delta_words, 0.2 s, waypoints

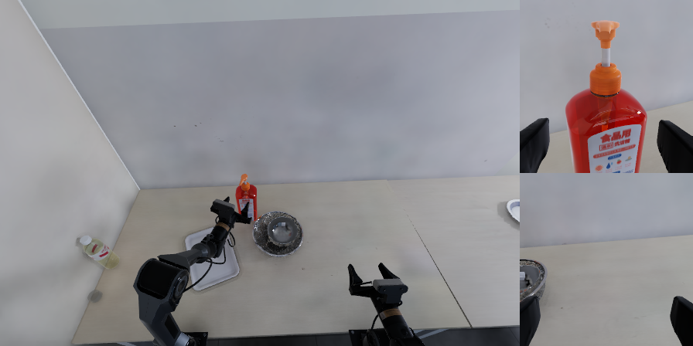R 325 744 287, -8 19 98, 99 12 6, 101. L -109 728 547, 32 11 94, 95 1 -33, 80. Camera 948, -2 72 70, 100 3 0

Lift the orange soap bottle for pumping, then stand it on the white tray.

L right 4 up 6 away 7 tipaway 1 tipright 1 close 1
